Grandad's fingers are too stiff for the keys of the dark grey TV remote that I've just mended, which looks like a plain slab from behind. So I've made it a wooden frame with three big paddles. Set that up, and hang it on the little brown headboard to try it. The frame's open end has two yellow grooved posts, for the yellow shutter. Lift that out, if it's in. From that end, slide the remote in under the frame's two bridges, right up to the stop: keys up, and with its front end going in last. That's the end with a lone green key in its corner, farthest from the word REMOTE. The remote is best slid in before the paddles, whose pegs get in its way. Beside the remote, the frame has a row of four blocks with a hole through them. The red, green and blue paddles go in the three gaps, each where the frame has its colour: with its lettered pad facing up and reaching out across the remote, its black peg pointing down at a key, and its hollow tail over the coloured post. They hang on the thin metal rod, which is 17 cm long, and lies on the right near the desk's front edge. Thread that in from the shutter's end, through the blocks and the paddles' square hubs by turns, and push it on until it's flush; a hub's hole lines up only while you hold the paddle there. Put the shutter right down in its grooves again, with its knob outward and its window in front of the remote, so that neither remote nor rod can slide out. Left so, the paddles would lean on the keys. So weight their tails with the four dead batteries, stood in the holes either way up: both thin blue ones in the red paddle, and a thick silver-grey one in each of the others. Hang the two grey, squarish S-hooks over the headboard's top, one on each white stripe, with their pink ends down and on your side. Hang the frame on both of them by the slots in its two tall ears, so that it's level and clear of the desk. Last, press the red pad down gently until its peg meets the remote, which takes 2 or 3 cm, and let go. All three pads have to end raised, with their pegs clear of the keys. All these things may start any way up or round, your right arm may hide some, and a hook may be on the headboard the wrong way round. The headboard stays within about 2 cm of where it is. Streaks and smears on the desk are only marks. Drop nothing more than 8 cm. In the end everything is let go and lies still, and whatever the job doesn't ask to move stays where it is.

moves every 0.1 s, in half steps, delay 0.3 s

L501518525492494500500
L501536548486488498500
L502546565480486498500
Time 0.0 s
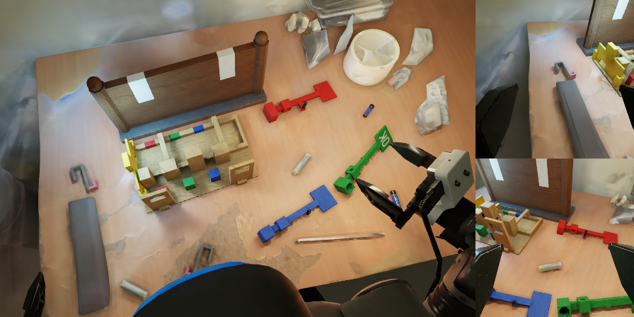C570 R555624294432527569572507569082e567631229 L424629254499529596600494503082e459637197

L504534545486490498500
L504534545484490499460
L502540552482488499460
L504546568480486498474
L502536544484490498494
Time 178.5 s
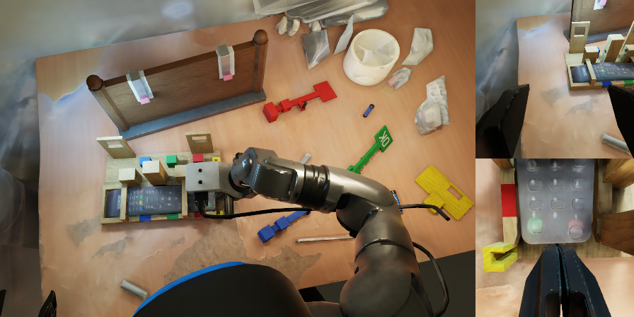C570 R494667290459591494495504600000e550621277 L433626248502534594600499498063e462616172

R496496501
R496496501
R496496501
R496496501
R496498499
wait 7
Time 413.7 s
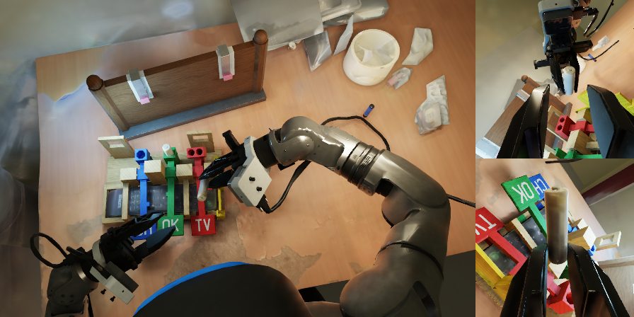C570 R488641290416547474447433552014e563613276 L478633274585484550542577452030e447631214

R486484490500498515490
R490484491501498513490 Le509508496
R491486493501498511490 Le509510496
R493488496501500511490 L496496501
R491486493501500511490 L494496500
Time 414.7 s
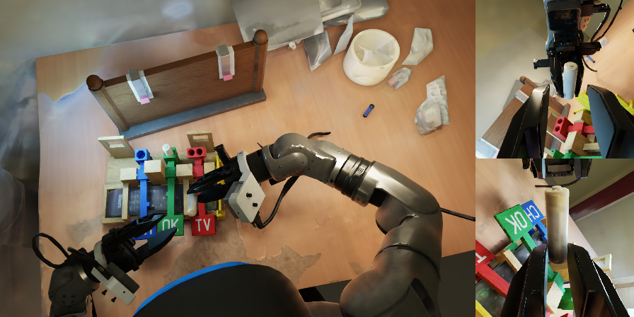C570 R484639283411534470455427552014e562617274 L478634273586484549542576451030e448633213

R499490504
R499490504
R499490504
R499490504
R499492502
R500494500
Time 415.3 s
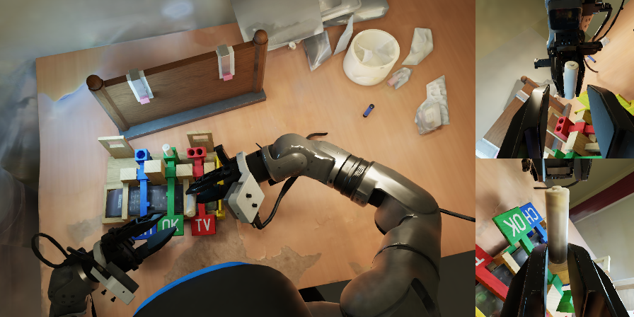C570 R484639284410533470456427552013e562617274 L478633273585484550542577452030e448633213

R500496500
R500496500
hold
hold
hold
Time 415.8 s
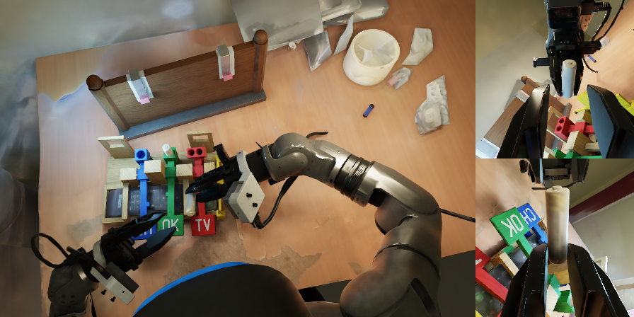C570 R484638284410533471456426552013e562617274 L478633273585484550542577452030e448633213

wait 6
L514498508
L525496513498502499500
L529496516
L525496513497502497500
L523496513
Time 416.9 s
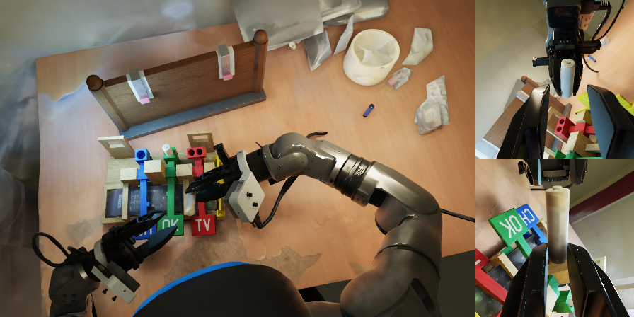C570 R484638284410532471457426552013e562617274 L479633274585484550542577452030e448633214

L516496509
L514496508
L514496508
L514494508
L514494508
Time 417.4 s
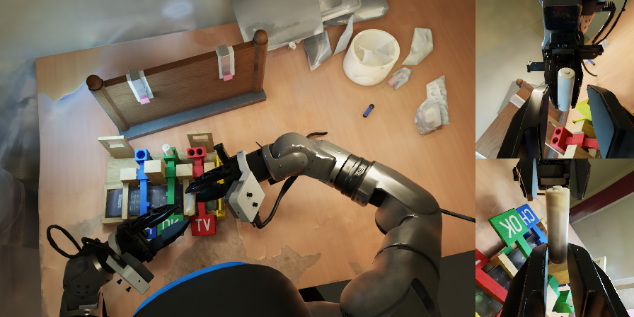C570 R484638284410532471457426552013e562617274 L484633277586485549542575450030e450634214

L514494508
L514494508
L509494505
L506494502
L504496501502500499470
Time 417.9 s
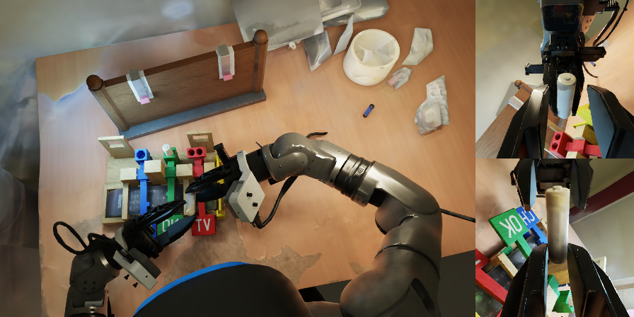C570 R484638284410532471457426552013e562617274 L487633278586485549542575449030e451635215

L504496501502500499470
L504496501502500499485
L504498501500502500488
L502498501501502498488
L504498499501502498488
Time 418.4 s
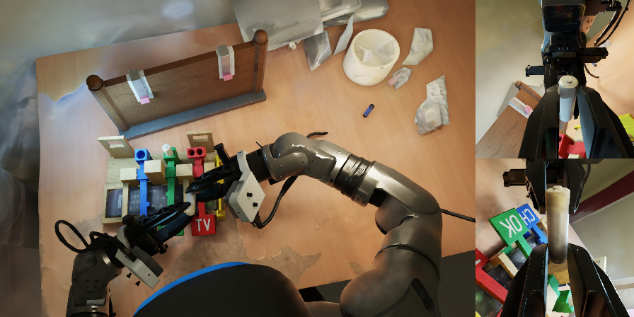C570 R484638284410532471457426552013e562617274 L487632278586485550542575450013e452635215

L502498499
L504498499
L504498499
L502498499
L502498499
L502498499
L502498499
L504498499
L504498499
L504498501
L504498501
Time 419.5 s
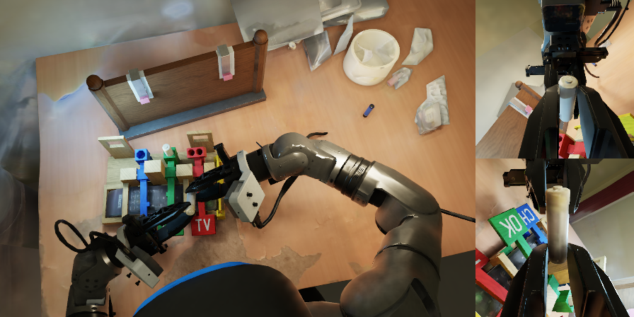C570 R484638284410532471457426552013e562617274 L487632278586485549542576450013e452635215

L504498499
L504498499
R500500500500500500514 L504498499
R500500500500500500513 L504498499
R500500500500500500510 L504496499
L502498501
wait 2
R517494507
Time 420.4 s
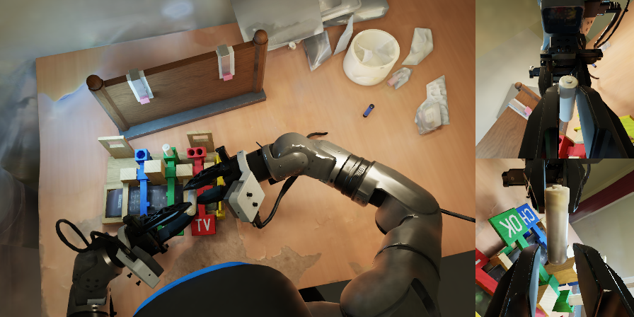C570 R484638284410532471457426552025e562617274 L487632278586484549542576450013e452635215

R534488512
R540462513
R534438512
R521438506
R511446520493510496500 L501492527487494496490
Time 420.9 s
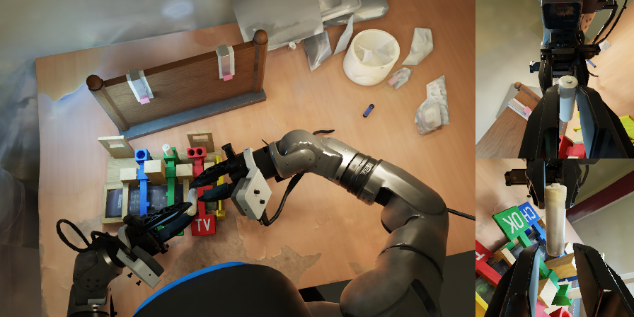C570 R487636285410533471456426552025e564615274 L487632278586484549542575450013e452635216

R508452538486522490500 L501488554473490494490
R512478553480530484500 L502484573461486491490
R512506560476534483500 L501486577459484490490
R515528563474536482500 L495490576457484490490
R521538564474538480500 L490494572457484490490
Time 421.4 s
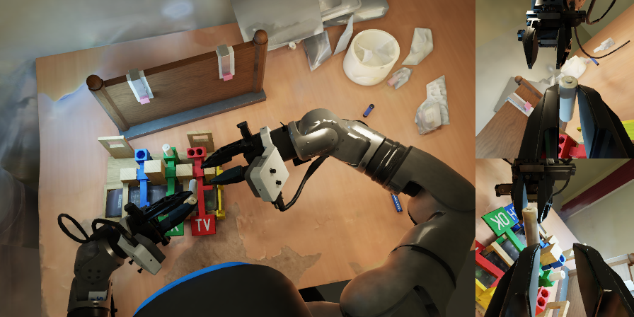C570 R492625290409535476458431558025e570607275 L488631284584487553546569445014e451635217

R528544562475538478500 L484498564457484490490
R530544563477538479500 L477500558457484490490
R537546560477540477500 L465506548459484490490
R539546559479540477500 L455512541459484490490
R545546554479538477500 L443518534459482490490
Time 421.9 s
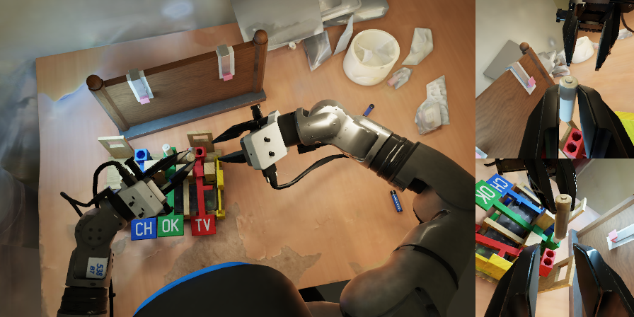C570 R496632303411545493469451581025e570605275 L486629301576501565558543431014e449631225

R547546553477538477500 L431518530459482490490
R553544548477538477500 L423520524459482490490
R556544545479538477500 L417522520460482489490
R561544542479538477500 L416522518462482489490
R566546539480540476500 L414522517462482489490
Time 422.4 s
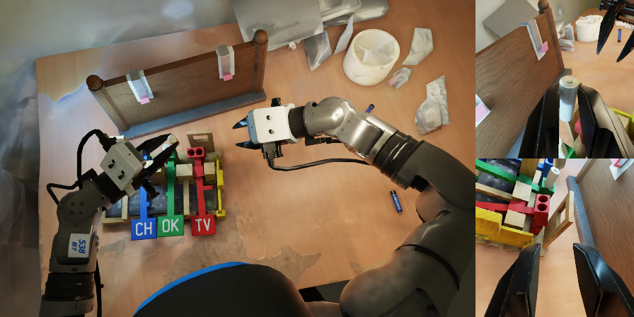C570 R503641312418557506485468593025e571604275 L477632307570515570567519428014e447627229

R569544534478540475500 L440512512475488493490
R570542530480538476500 L465504505488492497490
R574538525480538476500 L485496500
R577536522480538476500 L491490502
R581534517480538476500 L491490502
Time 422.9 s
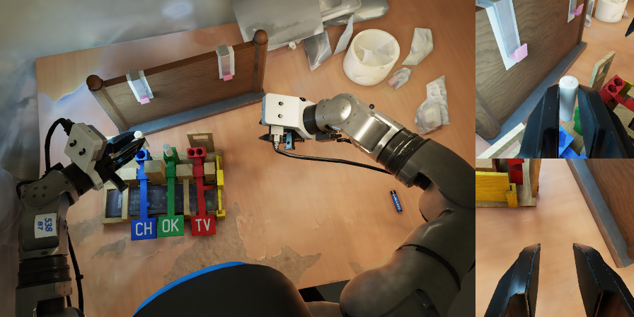C570 R517651319433573517510486599025e571603275 L462638311564530571575495434014e444622234

R582534513480538476500 L491490504
R583532509480538476500 L491490504
R584530503478540475500 L491490504
R585524499478540475500 L491490504
R587522496478538475500 L489490503
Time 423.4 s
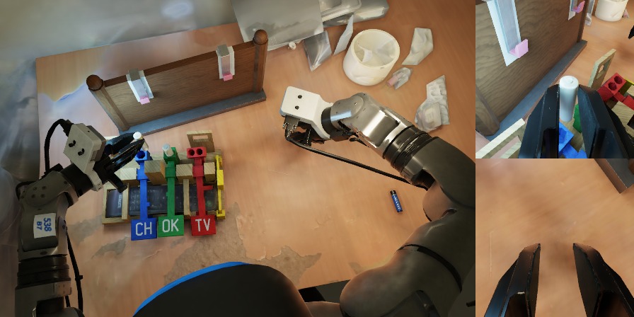C570 R532659321451585519534499594025e572602275 L462638310564530570575494434014e444622234

R586520489478538475500 L491492502
R588518483478538475500 L495494503
R587512479478538475500 L495494503
R586510475478538475500 L496496501
R583506470478538475500 L496496501
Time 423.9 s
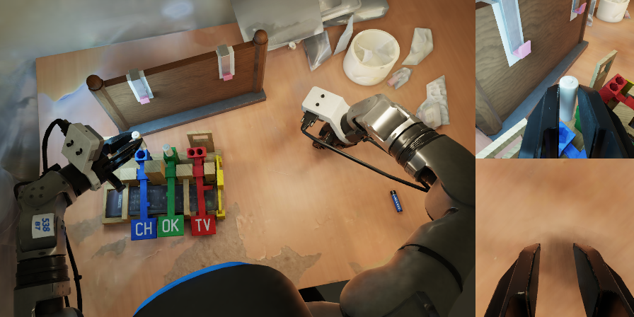C570 R545664319469594515556506583025e572601275 L462638311564529571575495434014e444622234

R582504467478538475500 L496496501
R580500460476540476500 L496496501
R579496458476540476500 L496496501
R575490455476540476500 L496496501
R572488450474538476500 L496496501
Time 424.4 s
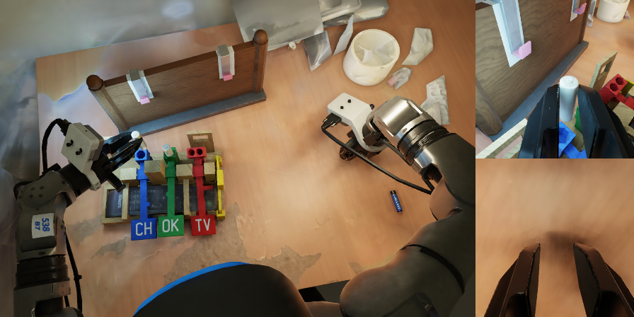C570 R560666312486599504577508564025e572600275 L462637311564529571575495434014e444622234

R564486450475536478500 L496496501
R557486454478532481500 L496496501
R548486462482528482500 L498496501
R536490475489518487500
R533492478491516487500
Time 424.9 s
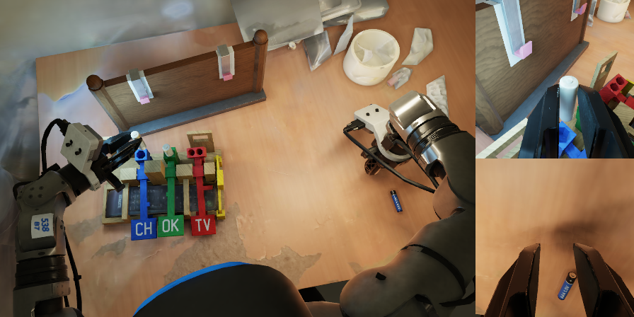C570 R573664302499599486592507539025e573599275 L461637311564529571576495435014e444622234

R531492480493514490500
R533490480491516489500
R530490482493514490500
R528492483493512490500
R525494484494510492500
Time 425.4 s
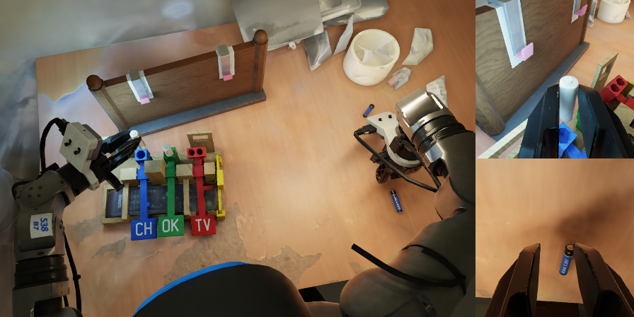C570 R576663298502598480596504529025e573598274 L461637311564529572576495435014e444622234

R527492487494510490500
R527492487494510490500
R527492485494510490500
R524494490496508493500
R521494491498506493500e499486502
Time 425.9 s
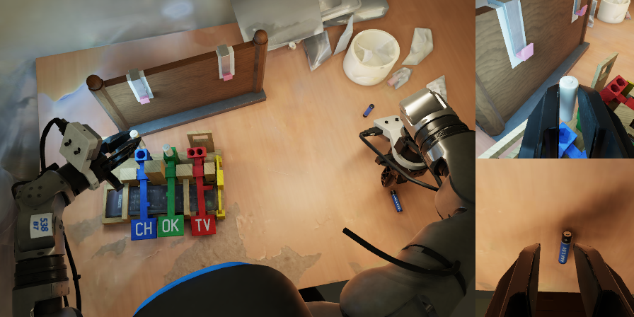C570 R578662295503597475597503524025e573598275 L461637311564529572576495435014e444622234

R521496493498504493500e499486502
R516498494497504495500
R521500493498504493500
R518498495500504494500
R516498496500502494500
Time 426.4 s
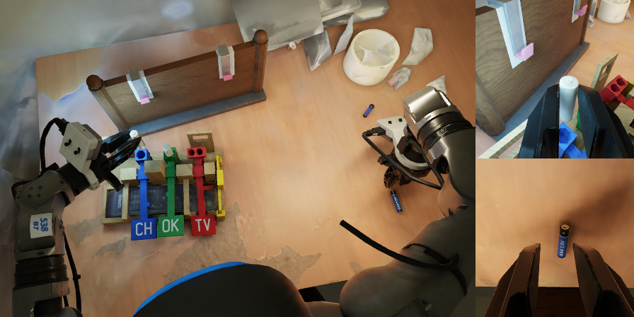C570 R579662294504597474598502522025e573596275 L461637311564529572576495435014e444622234

R518496497500502494500
R518496497500504494500
R518496497500504494500
R518496497500504494500
R518496495498504493500
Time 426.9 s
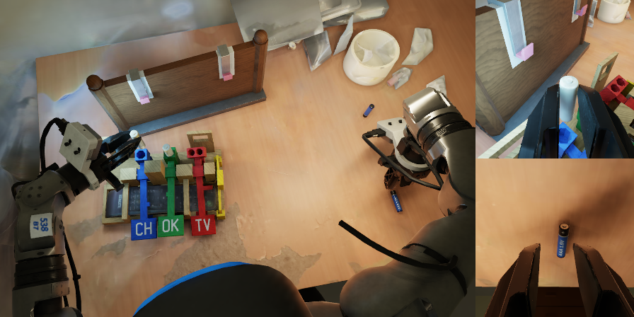C570 R579662294503597474598502522025e573596275 L461637311564529572576495435014e444622234

R518496495498504493500
R516496496500502494500
R513498498
R511498497
R511498499
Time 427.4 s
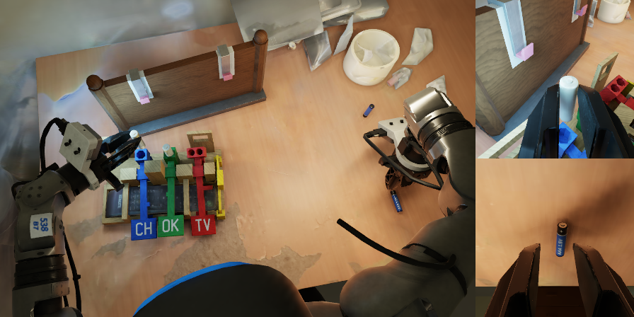C570 R579662294504596474598502521025e573596275 L461637311564529572576495435014e444622234

R511498499
R511498499
R511498499
R511498499
R511498499
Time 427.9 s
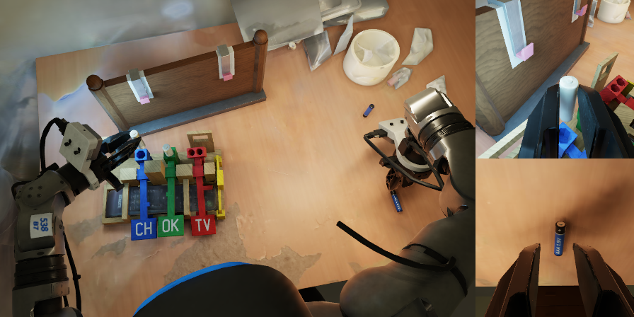C570 R580662294505597474598501522025e573596275 L461637311563529572576496435014e444622233

R511498499
R511498499
R511498499 L497506495499500502490
R511498499 L494512492501500504490
R511498499 L491514489
R511498499 L493516488501500504490
R509498498 L494512490
R509498498 L498512493
R509498498 L499510498
R509498498 L499512498
R509498498 L501516498
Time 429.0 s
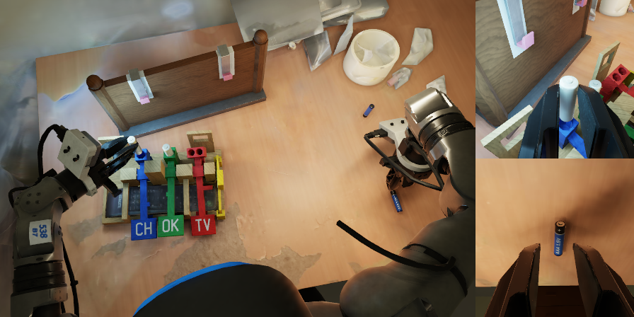C570 R580662294505596474598501521025e573596275 L459639309563530572576498435014e443622232

R509498498 L503516497
R509498498 L505516497
R509498498 L505512497
R507498498 L505510497
R507498498 L503510497
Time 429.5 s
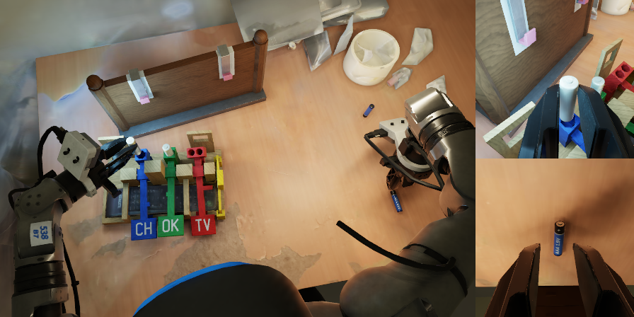C570 R580662294505596474598501521025e573596275 L459640309562530572576499435014e444623232

R507498498 L503510497
R504500499 L505510497
R504500499 L505508497
R504500499 L505508497
R504500499 L505508497
R504500499 L505508497
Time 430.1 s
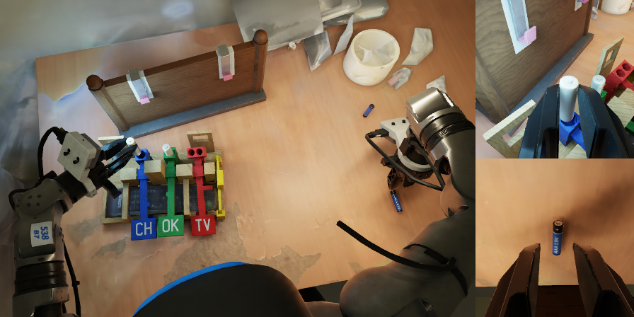C570 R580661294505596474598501521025e573596275 L459641309562530572576499435014e444623232

R504500499 L505508497
R504500499 L505508497
L502506499
R504500499
R504500499
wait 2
L502502501
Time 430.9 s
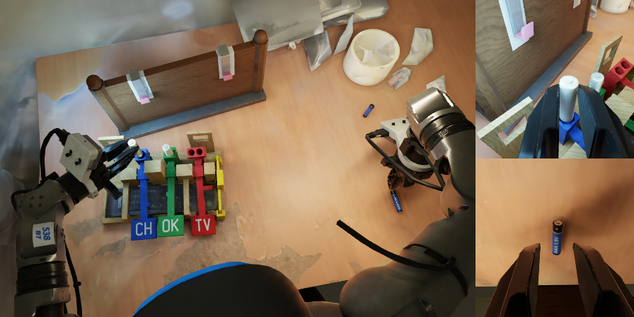C570 R580661294505596474598501521025e573596275 L459641309562531572576498435014e444623232

L504502501
L502504501
L500504500
L500506500
L500506500
L499510502498502499490
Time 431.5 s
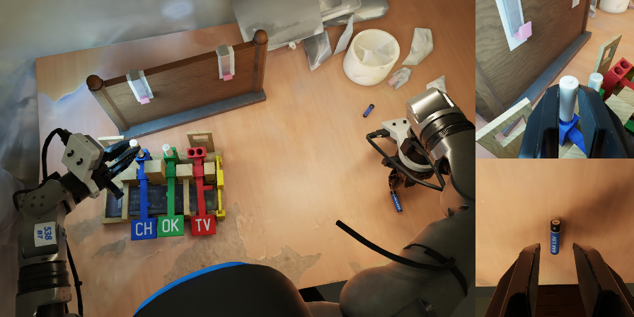C570 R581661294506596474598500521025e573596275 L460642309563531572576498435014e444623232

L499512504496502499490
L498512506494500500490
L498508506494500500490
L499506504
L499506502
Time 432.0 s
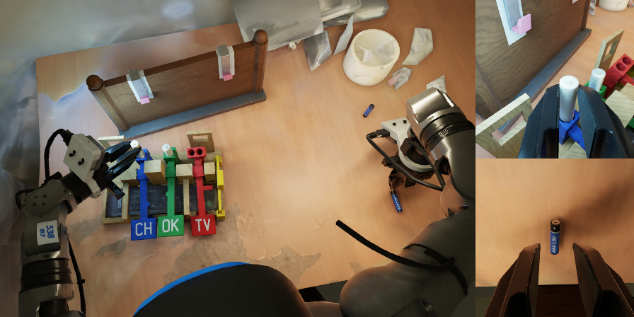C570 R581661294506596474598500521025e573596275 L459644309563531571575497434014e445623233

L500506500
L502504501
L500506500
L500510500
L500512500
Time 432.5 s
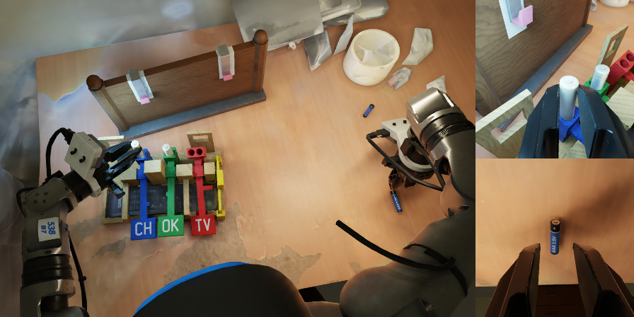C570 R581661294506596474598500521025e573596275 L459645310563533570575495434014e445623234

L500512500
L501510498
L501506498
hold
hold
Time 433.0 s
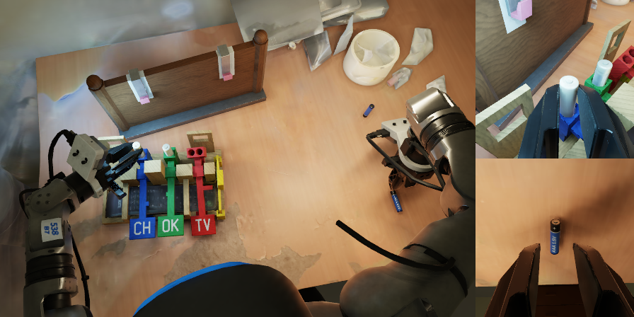C570 R581661294506596474598500521025e573596275 L459647310563533570575495434014e446624234

hold
R501514496498500501500
R501526490
R505528491
R502522492
R499518498
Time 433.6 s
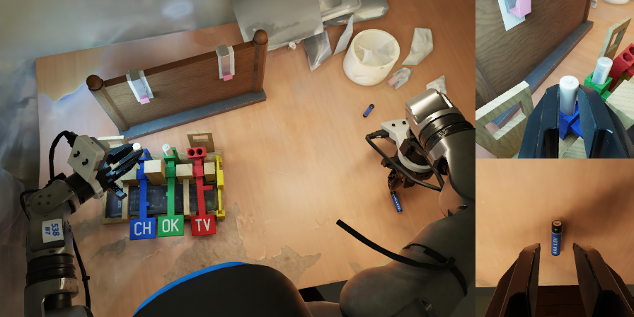C570 R581663293505596473598501521025e573597275 L459648309563533570575495434014e446624234

R499512498
R496512499
R498512499500502500500
R497512497
R501510498
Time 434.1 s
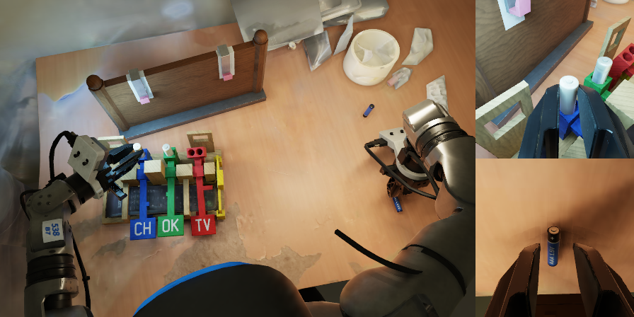C570 R582667292506596473598500521025e573600274 L459648309563533570575495434014e446624234

R501510498
R499512498
R499508496
R499506496
R499506496
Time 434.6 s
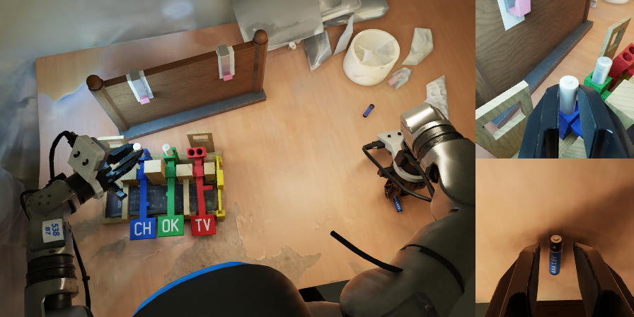C570 R582669291506596473598500520025e572601274 L459648309563533570575495434014e446624234

R501506496498500499474e497496503
R501506496498500499474
R500506494498500501488
R500506494499500502491
R500506494498500499491
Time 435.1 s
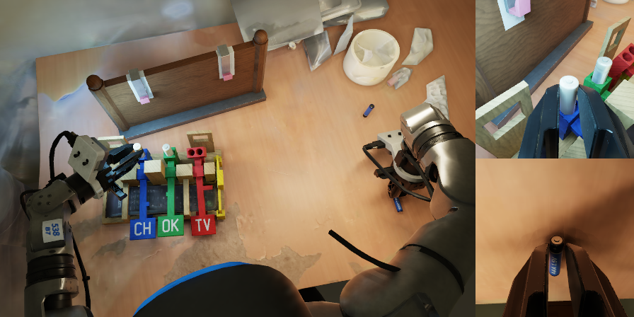C570 R582670291506596473598499520011e572601275 L459648309563533570575495434014e446624234

R500506494498498499491
R500506494
R498506493
R498506493
R500506494
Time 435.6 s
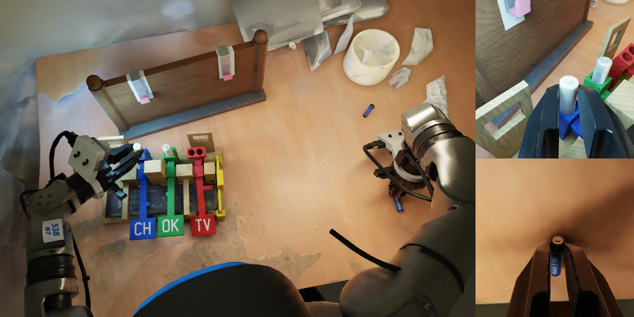C570 R582670291506596473598500520009e572600275 L459648309563533570575495434014e446624234

R500506494
R500506494
R498506493
R498506493
R500506494
R500506494
R500506494
R500506494
R500506494
R500506494498500501514
R500506494498500501508
R500506494498500499505
R503506497
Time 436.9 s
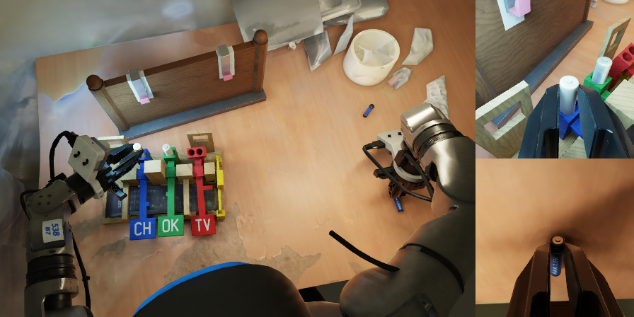C570 R582670291506596473598500520011e572600275 L459648309563533570575495434014e446624234

R502506494
R504506495
R502506494
R502506494
R504506495
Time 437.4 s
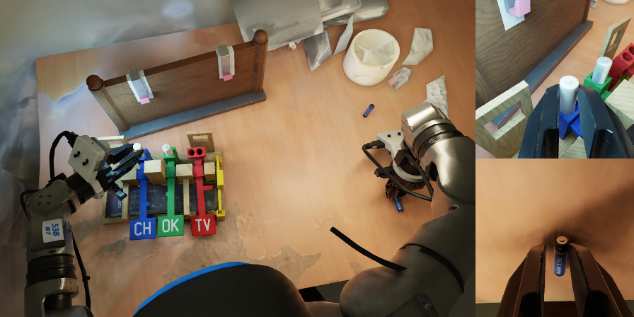C570 R581670291504596473598501519016e572600275 L459648309563533570575495434014e446624234

R504506495
R504506495498498499483
R504506495498498499483
R498506493498500501491
R498506493498500501491
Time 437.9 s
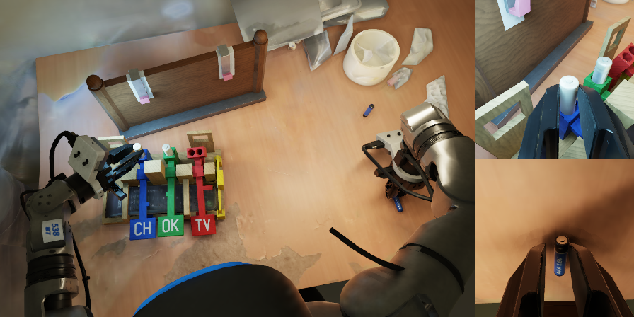C570 R581670291505596473598500519013e572600275 L459648309563533570575495434014e446624234

R498506493498500499491
R498506493
R498506493
R500506494
R500506494
R500506494
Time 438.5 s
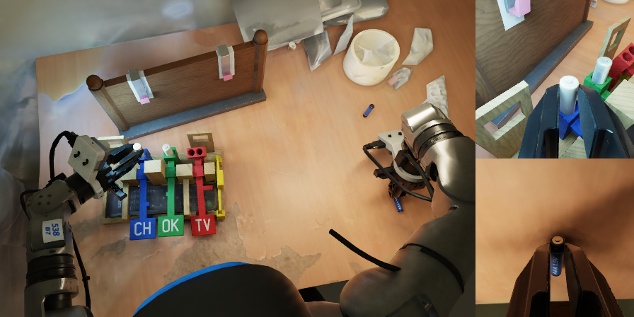C570 R582670291506596473598499520009e572600275 L459648309563533570575495434014e446624234

R500506494
R500506494
R498506493
R498506493
R500506494
R500506494
R500506494
R498506493
R500506494 L499500502500500500514
R500506494 L500500500500500500508
R500506494 L499500502500498500505
R498506493
R500506494
R500506494
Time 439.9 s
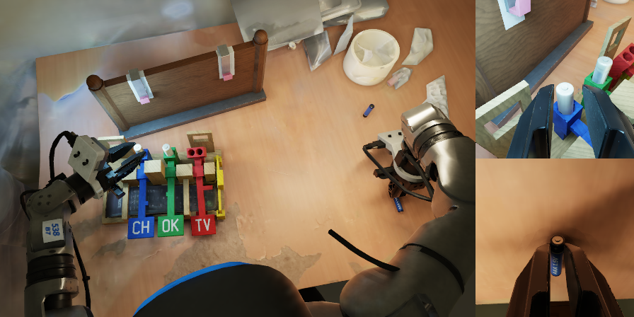C570 R582670291506596473598499520009e572600275 L460648309563533570575495434022e446624234

R500506494
R497484495 L489488488
R497462495 L479474477
R475456499501488504491 L475450464501492498500
R456460508506476508491 L479434459501484496500
R443472509506472510491 L486432461503484497500
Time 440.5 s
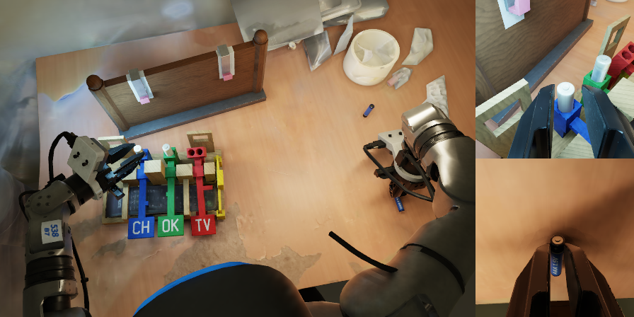C570 R582668291507596472598499520009e573599274 L458647307562535570576496435022e444623231

R443478509506472510491 L491426464502480499529
R443480511508472509491 L488424461502474499529
R442480515510470509491 L487424457501470498516
R429478515513466514491 L494432457502464499500
R420474517515462515491e495476505 L497442458502460501500
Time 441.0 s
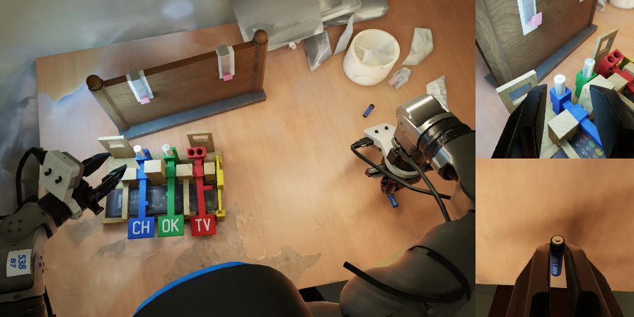C570 R574662292508597477592502538009e575594273 L453635298551537578584496447048e439621219

R442478515511474512491e495478505 L502460471502472501500
R441482510513476514491 L511490484501470502500
R438486505514472516491 L519520493499462502500
R443484509512476516491 L519522493498472499500
R446482514515480515491 L520534502498476501500
